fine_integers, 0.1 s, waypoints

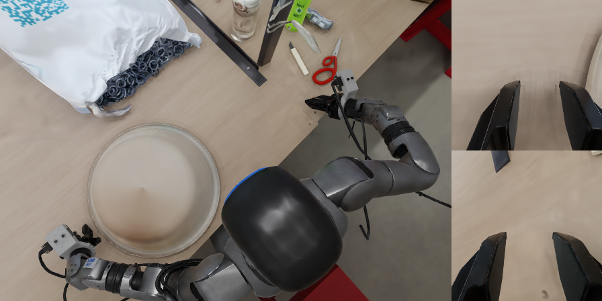R 161 -312 58, 73 30 -62, -18 -79 -59, 34. L 286 387 25, 63 -3 -77, -2 -100 2, 30. Camera 101 42 923, 12 -10 -99, -63 -77 0
16073,-31244,5769,-23828,5552,-9685,3412,28617,38730,2515,29365,-253,10476,2993

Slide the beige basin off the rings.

8204,-24220,6110,-19975,6710,-7814,3942,28846,38440,650,29372,-378,10379,3007
